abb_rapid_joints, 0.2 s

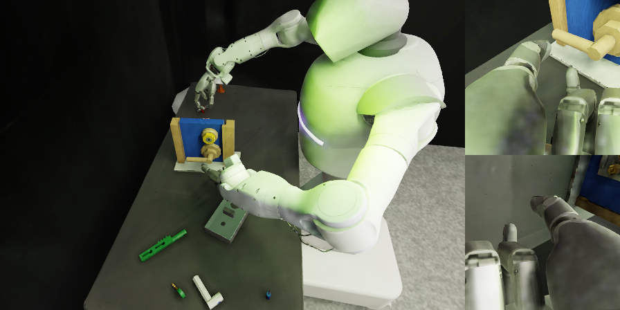R joints 83 -49 -11 60 -52 26 -8, 538 -303 80, -18 52 -83, -78 44 44, 32, tips -52 -70 199, -48 -108 198, -29 -73 101, -9 -76 96, 11 -84 87. L joints 76 -56 -10 93 68 -22 -17, 486 103 115, 65 -76 0, -39 -33 -86, 33, tips -46 75 196, -46 117 195, -23 80 98, -2 81 92, 15 86 84. Camera 364 727 826, 4 -70 -72, -100 -5 0
T_ROB_R: MoveAbsJ [82.9,-49.5,-10.7,59.9,-52.2,26.1,-8.4], vmax, fine, tool0;
T_ROB_R: g_MoveTo 31.6;
T_ROB_R: Set_thumb [-51.7,-69.7,199.3];
T_ROB_R: Set_index [-48.3,-108.3,197.7];
T_ROB_R: Set_middle [-29.1,-73.4,100.8];
T_ROB_R: Set_ring [-8.9,-76.5,95.9];
T_ROB_R: Set_little [10.6,-84.5,87.0];
T_ROB_L: MoveAbsJ [76.1,-55.5,-10.2,93.5,67.7,-22.0,-17.1], vmax, fine, tool0;
T_ROB_L: g_MoveTo 33.3;
T_ROB_L: Set_thumb [-46.4,75.1,196.3];
T_ROB_L: Set_index [-45.6,117.0,195.5];
T_ROB_L: Set_middle [-23.1,79.9,98.1];
T_ROB_L: Set_ring [-2.3,81.1,92.4];
T_ROB_L: Set_little [14.9,85.8,84.0];

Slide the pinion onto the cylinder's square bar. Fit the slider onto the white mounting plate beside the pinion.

T_ROB_R: MoveAbsJ [83.0,-50.7,-11.0,60.5,-53.5,24.7,-8.7], vmax, fine, tool0;
T_ROB_R: g_MoveTo 33.6;
T_ROB_R: Set_thumb [-51.6,-70.0,199.2];
T_ROB_R: Set_index [-48.2,-108.2,197.6];
T_ROB_L: MoveAbsJ [75.6,-56.1,-9.7,93.5,69.6,-21.8,-16.9], vmax, fine, tool0;
T_ROB_L: g_MoveTo 35.9;
T_ROB_L: Set_thumb [-46.4,75.2,196.2];
T_ROB_L: Set_index [-45.4,116.5,195.3];
T_ROB_L: Set_middle [-23.1,80.0,98.0];
